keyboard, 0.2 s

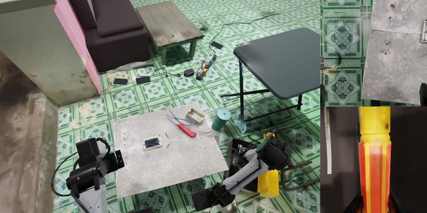R 550 1074 174, 38 92 -3, 89 -37 -27, 23. L -222 671 119, -11 94 32, 94 0 34, 98. Camera 893, 0 86 50, 100 0 0

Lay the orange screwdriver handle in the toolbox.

R> d1 x23
